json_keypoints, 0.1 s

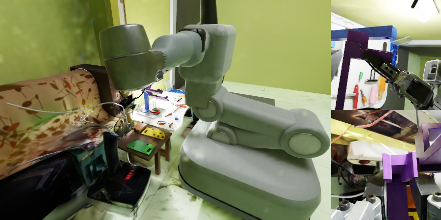R 365 -5 240, 51 59 -62, -3 -71 -71, 22. L 365 68 329, 51 -72 -47, 10 -49 87, 101. Camera -223 800 567, 44 -77 -46, -87 -49 -1
{"right": {"points": [303.0, -76.6, 314.4, 365.4, 9.7, 255.1, 364.0, -20.0, 225.4]}, "left": {"points": [303.7, 154.7, 385.0, 371.0, 38.4, 381.4, 358.8, 97.6, 276.6]}}

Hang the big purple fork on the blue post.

{"right": {"points": [310.4, -79.8, 315.1, 373.0, -1.6, 248.3, 372.3, -15.7, 234.1]}, "left": {"points": [303.8, 154.8, 385.1, 371.1, 38.4, 381.7, 359.0, 97.8, 276.5]}}
